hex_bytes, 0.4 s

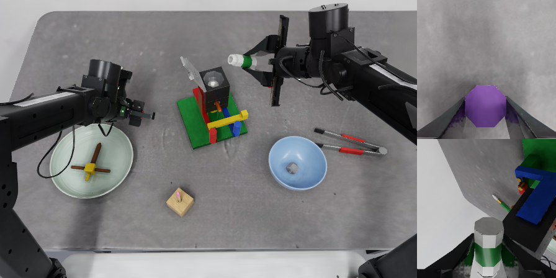R 86 504 448, -70 53 48, -9 61 -79, 24. L -198 678 433, 13 86 49, 97 0 -26, 33. Camera 713, 0 89 46, 100 0 0

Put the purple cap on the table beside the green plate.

800800800800800800FF27C180287B800800800FFF
